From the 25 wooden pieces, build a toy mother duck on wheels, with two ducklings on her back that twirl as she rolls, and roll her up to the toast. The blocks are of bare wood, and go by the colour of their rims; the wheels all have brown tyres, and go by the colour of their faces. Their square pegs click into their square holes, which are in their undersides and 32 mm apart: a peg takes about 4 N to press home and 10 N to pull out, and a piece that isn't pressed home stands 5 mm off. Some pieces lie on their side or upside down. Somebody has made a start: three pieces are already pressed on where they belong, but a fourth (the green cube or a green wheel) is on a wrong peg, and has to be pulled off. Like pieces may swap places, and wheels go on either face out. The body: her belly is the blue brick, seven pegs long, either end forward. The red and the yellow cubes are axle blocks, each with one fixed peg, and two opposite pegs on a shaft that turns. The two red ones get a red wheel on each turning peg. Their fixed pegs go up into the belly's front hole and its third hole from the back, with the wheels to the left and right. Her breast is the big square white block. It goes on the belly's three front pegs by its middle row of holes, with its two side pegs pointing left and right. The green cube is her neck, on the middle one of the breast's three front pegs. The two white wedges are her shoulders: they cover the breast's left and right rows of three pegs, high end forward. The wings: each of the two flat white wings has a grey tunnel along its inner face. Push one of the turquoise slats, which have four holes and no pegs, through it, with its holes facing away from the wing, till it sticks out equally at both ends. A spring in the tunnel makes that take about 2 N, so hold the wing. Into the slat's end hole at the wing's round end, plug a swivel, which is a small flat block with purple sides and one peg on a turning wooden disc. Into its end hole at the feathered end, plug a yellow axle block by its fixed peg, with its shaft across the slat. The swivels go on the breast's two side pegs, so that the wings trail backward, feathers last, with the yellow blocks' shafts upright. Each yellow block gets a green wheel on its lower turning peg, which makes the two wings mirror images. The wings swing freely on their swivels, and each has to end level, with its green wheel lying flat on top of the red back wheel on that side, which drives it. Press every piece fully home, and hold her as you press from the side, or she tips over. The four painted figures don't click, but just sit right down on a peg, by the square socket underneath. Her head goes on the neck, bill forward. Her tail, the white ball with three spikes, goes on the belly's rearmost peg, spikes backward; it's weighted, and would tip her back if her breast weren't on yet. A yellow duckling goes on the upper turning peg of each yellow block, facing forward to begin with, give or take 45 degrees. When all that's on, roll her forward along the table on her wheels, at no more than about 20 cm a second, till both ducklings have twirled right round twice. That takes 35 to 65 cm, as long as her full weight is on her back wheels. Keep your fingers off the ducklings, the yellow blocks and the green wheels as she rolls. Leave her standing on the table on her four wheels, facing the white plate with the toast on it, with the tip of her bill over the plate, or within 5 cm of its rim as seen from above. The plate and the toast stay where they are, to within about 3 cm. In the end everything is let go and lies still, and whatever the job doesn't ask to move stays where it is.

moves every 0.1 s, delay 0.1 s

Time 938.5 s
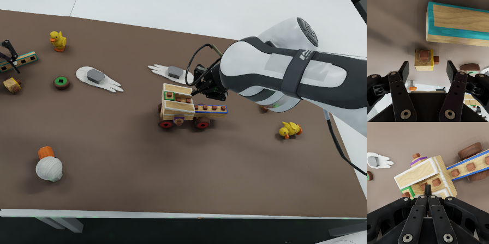C556 R532640366455587521579550465000e603538253 L387672385554570453566499575065e391578316

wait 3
L502503499
L505507496
L505506496
L506508493499499500500
L507508492
